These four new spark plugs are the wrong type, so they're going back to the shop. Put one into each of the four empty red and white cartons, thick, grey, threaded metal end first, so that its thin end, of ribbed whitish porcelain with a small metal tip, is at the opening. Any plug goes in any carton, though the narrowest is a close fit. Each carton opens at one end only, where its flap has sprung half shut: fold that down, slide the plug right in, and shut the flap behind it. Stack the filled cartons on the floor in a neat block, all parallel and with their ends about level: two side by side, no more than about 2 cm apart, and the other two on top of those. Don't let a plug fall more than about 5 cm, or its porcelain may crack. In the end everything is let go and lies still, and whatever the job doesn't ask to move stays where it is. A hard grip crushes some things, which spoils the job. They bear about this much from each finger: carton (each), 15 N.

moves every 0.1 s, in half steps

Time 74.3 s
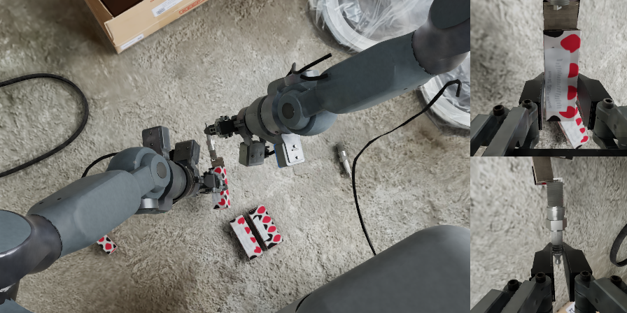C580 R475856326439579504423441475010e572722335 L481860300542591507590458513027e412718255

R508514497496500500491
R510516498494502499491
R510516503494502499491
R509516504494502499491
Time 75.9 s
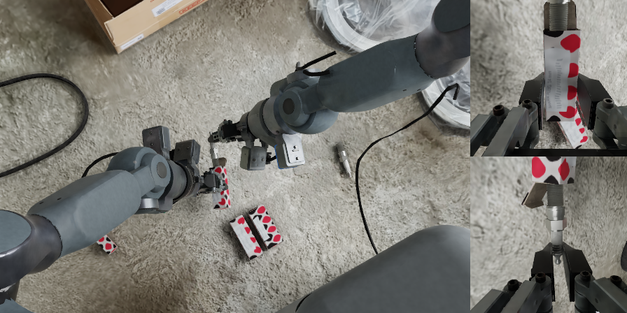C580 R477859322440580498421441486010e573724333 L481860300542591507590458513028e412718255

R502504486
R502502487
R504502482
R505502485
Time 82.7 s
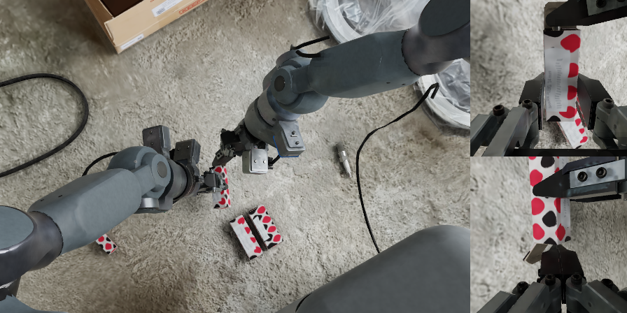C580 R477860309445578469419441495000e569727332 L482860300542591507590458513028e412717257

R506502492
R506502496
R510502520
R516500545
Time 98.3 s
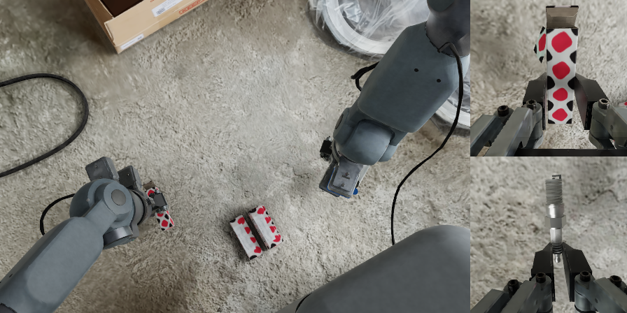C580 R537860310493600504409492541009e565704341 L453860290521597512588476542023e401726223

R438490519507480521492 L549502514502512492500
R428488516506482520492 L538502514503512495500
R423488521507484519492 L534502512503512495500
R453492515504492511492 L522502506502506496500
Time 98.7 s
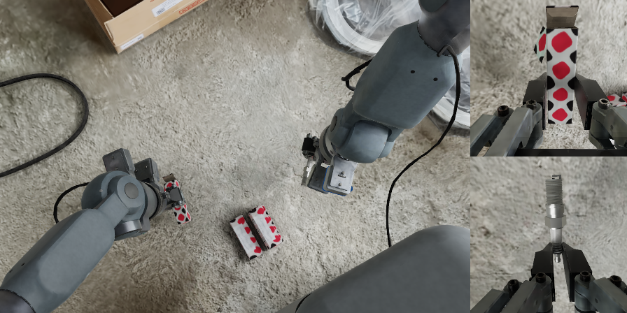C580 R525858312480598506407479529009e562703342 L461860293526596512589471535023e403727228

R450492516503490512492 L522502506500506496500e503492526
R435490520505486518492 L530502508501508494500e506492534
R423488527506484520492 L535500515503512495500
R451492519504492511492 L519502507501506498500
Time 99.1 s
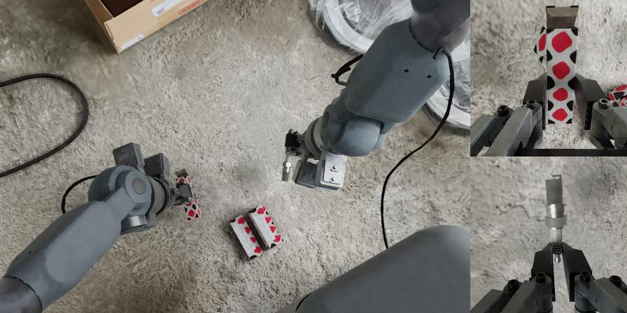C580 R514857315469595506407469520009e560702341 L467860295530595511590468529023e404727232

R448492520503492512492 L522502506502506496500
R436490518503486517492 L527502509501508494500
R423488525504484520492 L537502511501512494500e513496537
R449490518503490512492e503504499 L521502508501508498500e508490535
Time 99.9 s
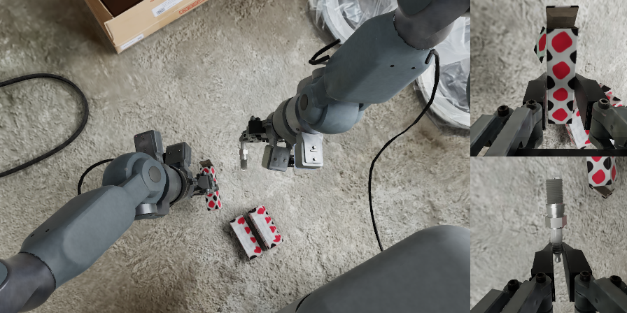C580 R491854322450586500414450503009e557704341 L478860299538592509590461519023e408727241

R454494513501492512492 L515504501499506497500e509488531
R443492508498488514492 L513502506502510496500
R438490513499488515492e498516495 L513502506502508496500
R450494516501492512492e504518495 L510502503499506497500
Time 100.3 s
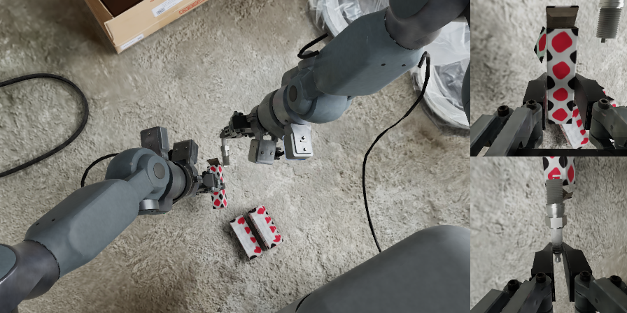C580 R481853323443582495418443496009e555706340 L481860300541591507590458515023e409725245

R469496509500496509492 L508502502e506488525
R477498502 Le506484525
R477498493
R475498488 L497502496
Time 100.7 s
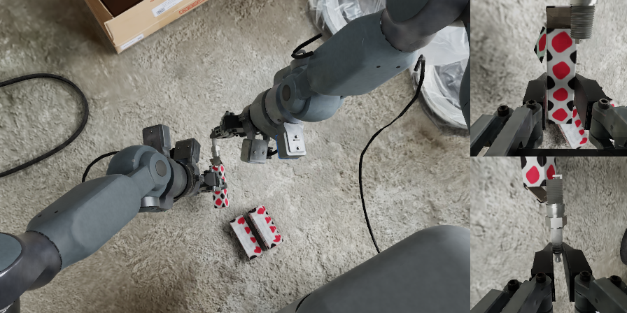C580 R477853322441580494420440495009e555708339 L481860300541591507590458514023e410724249

R479498492
R485500495e508512497 Le503486517
R483500494e510512498 Le503484521
R485498495
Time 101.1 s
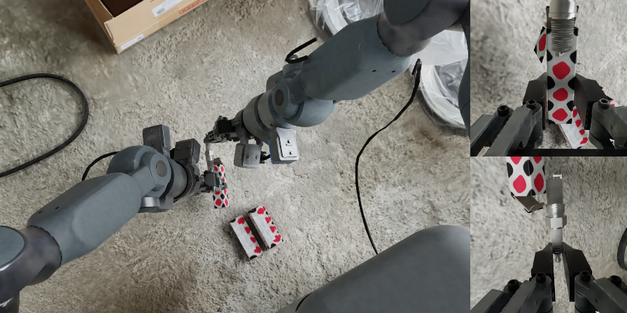C580 R474854320441580494420440495009e554710339 L481860300541591507590458514023e411722250

R486498498
R489498499
R493498501
R496498503
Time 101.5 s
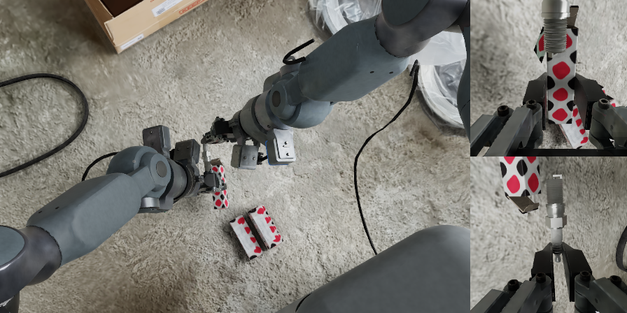C580 R473853320441580494420440495009e554710338 L481860300541591506590458514023e411722251

R497498501
hold
hold
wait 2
R500498504504498500492
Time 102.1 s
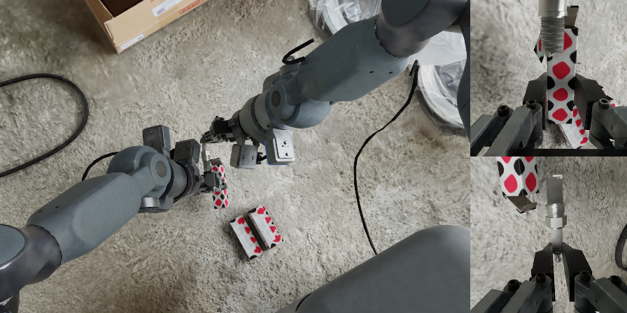C580 R473853320440580495420440495009e554710339 L481860300541591507590458514023e411722251

R501496512509494500492
R503494512511492501492
R502494514511492501492
R503494512510492503492e510498503
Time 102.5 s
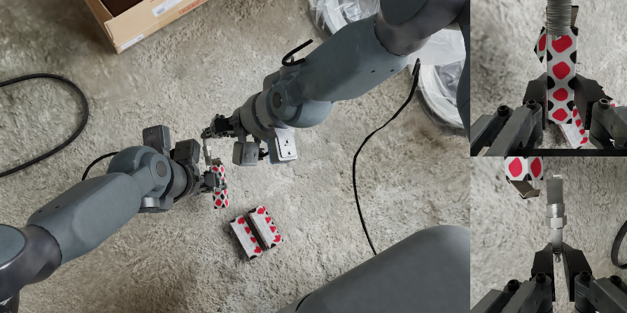C580 R473852323440580497421440486009e553709339 L481860300541591507590458514023e411722251

R501494512510492503492e513500502
R505500509513494502492
R503504504519492502492
R505510498511494501492
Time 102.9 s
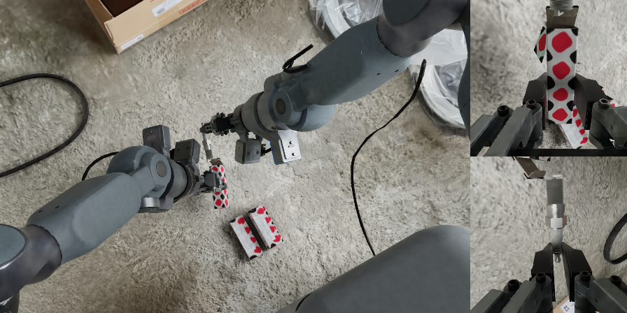C580 R473852326439579503423441477009e554709339 L481860300541591507590458514023e411722251

R509514495
R508512502
R505514504500494500492e512514497
R501516503496488498492e511514496
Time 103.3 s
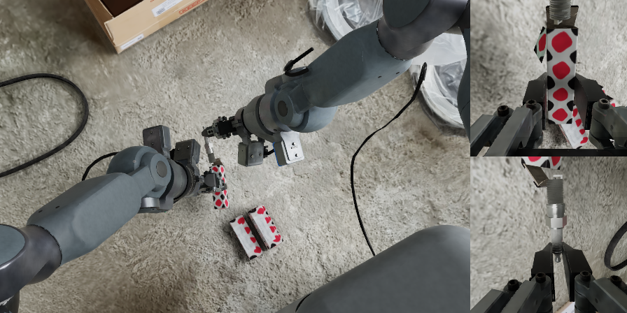C580 R473854325438579500424440474010e554711338 L481860300541591506590458514023e411722251

R502516510495490497492
R504516511496490498491
R505516507496496500491
R508516506496500498492
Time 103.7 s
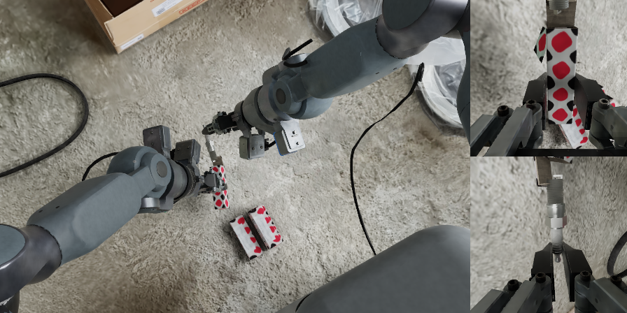C580 R474857326439579494425440473010e555713337 L482860300541591506590458514023e411722251

R509516504495502497492
R507514503495502497492e513516495
R507516503494502499492e516520494
R507514503494504499491
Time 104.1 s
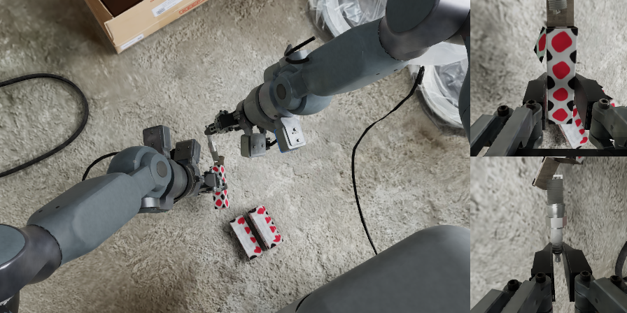C580 R475860326440579492424440477010e556716337 L482860300541591506590458514023e411722251

R505506503492506498491
R501498503488506497492
R498492499492504498491
R499490497
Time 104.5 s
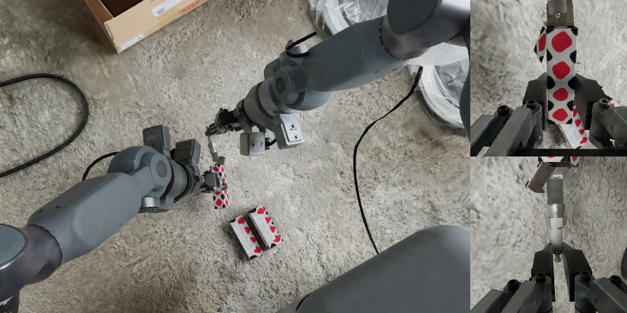C580 R475860325440580489422439483010e557716337 L482860300541591507590458514023e411722251

R500492496
R501496494
R500498496
R502500492e513504500
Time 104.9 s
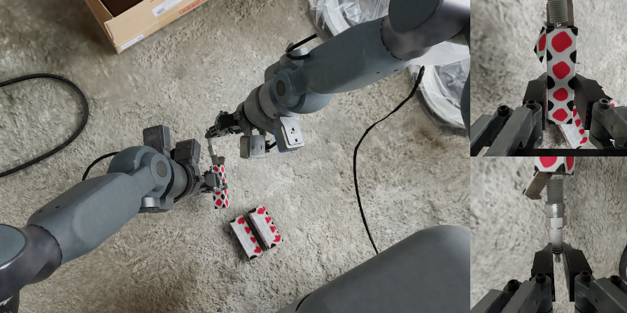C580 R475859324440580489422439483010e558716337 L482860300541591507590458514023e411722251

R505500489e516506499
R507500486
R505500485
R504500487
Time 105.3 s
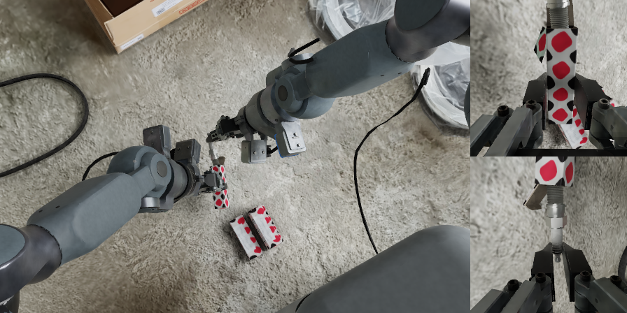C580 R476859322440579489422439483010e559717337 L482860300541591507590458514023e411722251

R505502485
R508502484499498497491
R507502486
R503500490
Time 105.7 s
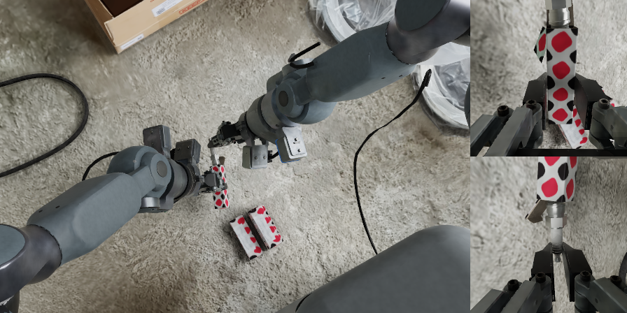C580 R476859319441580488422440483010e559717337 L482860300541591507590458514023e411722251

R503500490500496500491
R498502490497488501491
R493502492496482500491e493504497
R495502502500492500491e499506497
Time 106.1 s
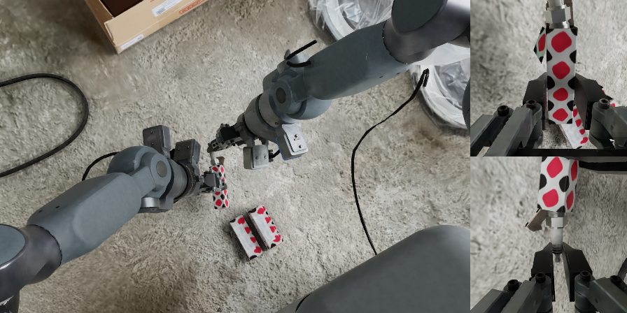C580 R476859317442579482424439478010e559717336 L481860300541591507590458514023e411722251

R497502501
R504500495501512498491
R510500494501520498491 L504500500
R511500486498520499492 L503500499
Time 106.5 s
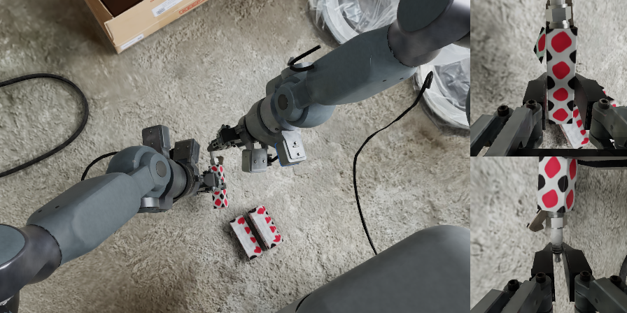C580 R476859317441580489421440485009e561718336 L481860300541591507590458514023e411722251

R510500480496514500492
R508500479496512500492
R506500483496508498492
R505500480496506498492
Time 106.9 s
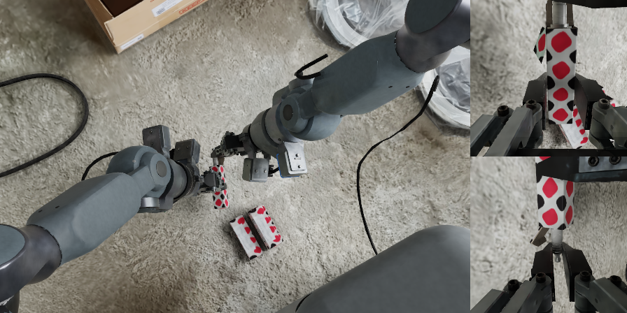C580 R478860314441580492420440492009e564719336 L481860300541591506590458514023e411722251

R503500484
R504500482497504501492
R503500488e512506497
R503500495
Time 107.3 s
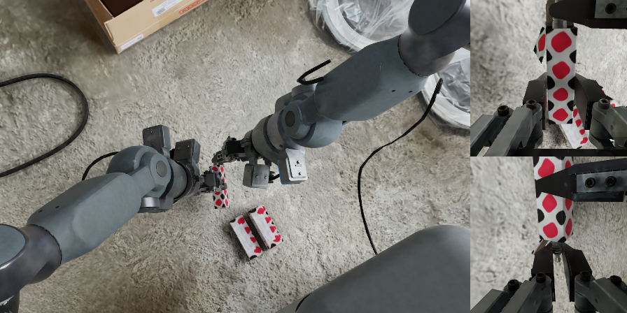C580 R478860312440580492420440495009e565720336 L481860300541591507590458514023e411722251

hold
hold
hold
R500500500500500500514
R500500500500500500510
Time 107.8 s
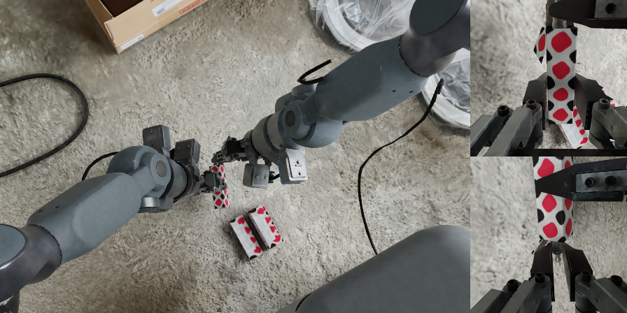C580 R478859312440580492420440495014e565720336 L481860300541591507590458514023e411722251

R500500500500500500508
hold
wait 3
R498502513488492497500
R496502527478484496500
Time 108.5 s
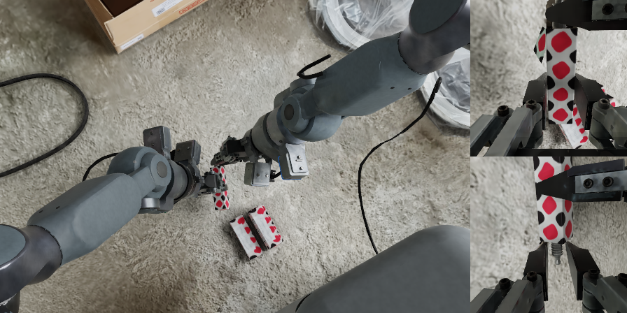C580 R479860311442580484420441496018e564720336 L482861300542591506590458514023e411722251

R491502551479482499500 L498498504
R489504559480484499500
R492504545489492499482 Le503490512
R496504527500498500482 Le503490512
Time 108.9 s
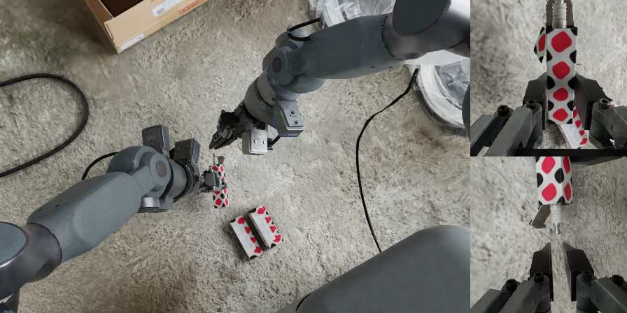C580 R477860319445578469419441495006e559721335 L481860301541591507590458514023e411721252

R498502504500500500489
R496500498
hold
hold
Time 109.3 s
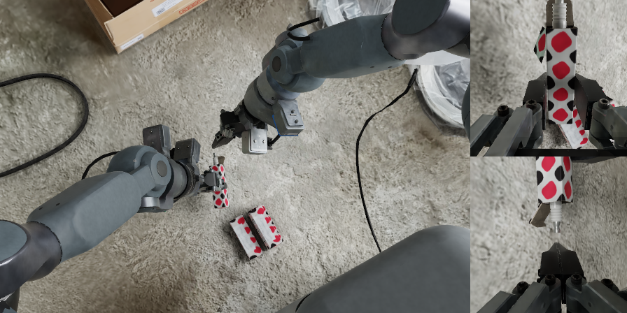C580 R477860319445577469420441495000e559721335 L481860300541591507590458514023e411721252

R501500480
R501502461
R506500452
R509500462
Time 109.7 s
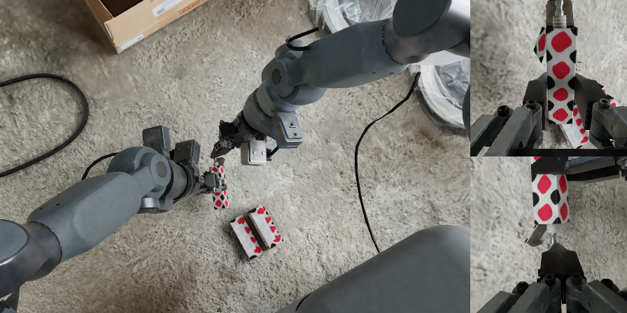C580 R477860313444577470420440495000e560721335 L481860300541591506590458514023e411720253

R508502475e516506499 Le505490513
R506502483e514506498 Le504488515
R502500492
R500498496
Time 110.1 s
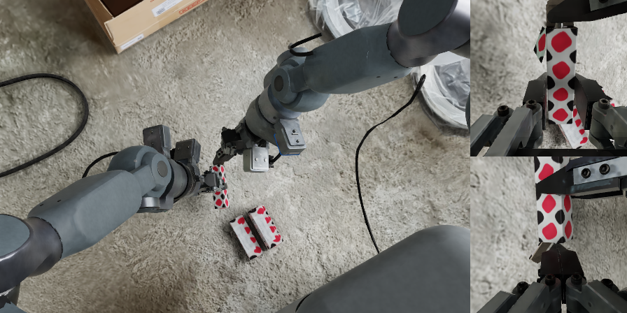C580 R478860310445577469420441495000e562722335 L482860300541591506590458513023e412719254

R505498522
R511496547
R518516551
R524534538 Le505490513
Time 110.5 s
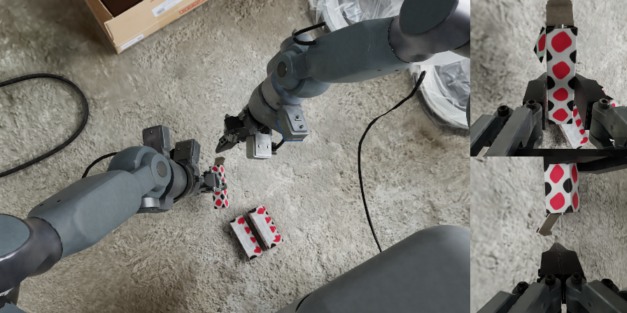C580 R480861317444577469420440495000e562722334 L481860300542591507590458514023e412719254

R527540495 Le506488516
R521532470
R501498474
R489470486
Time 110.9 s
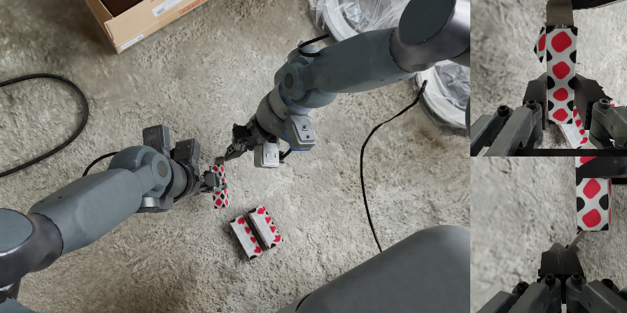C580 R483865313445578469419441495000e563725333 L481860300541591507590458514023e412718256

R481458502e515476514
R479460503e516480512
R481470489
R485480481
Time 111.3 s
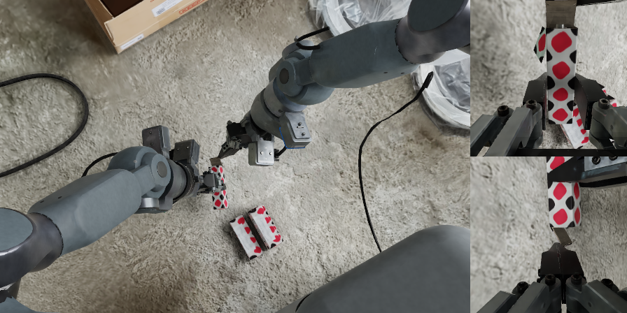C580 R480859313445578469419441495000e565721335 L481861300541591506590458514023e412718256

R491488478 Le506492512
R494492480 L503498504e505492513
R495494487 L500498504
R496496494
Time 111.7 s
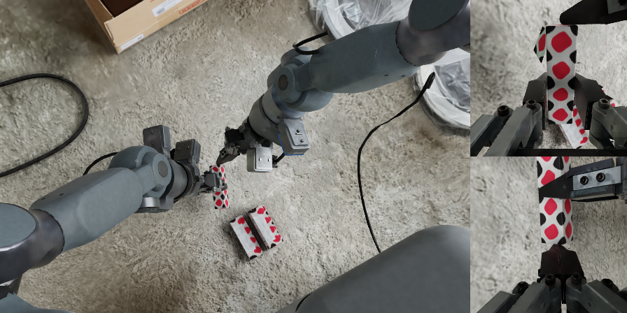C580 R479858310445578469419441495000e565720335 L482860300541591506590458513023e413717257

R505484518500500500540
R512470539500500500540
R529460551505502494533 L503494488498492508500
R543458549510504485513 L511486477497486516500
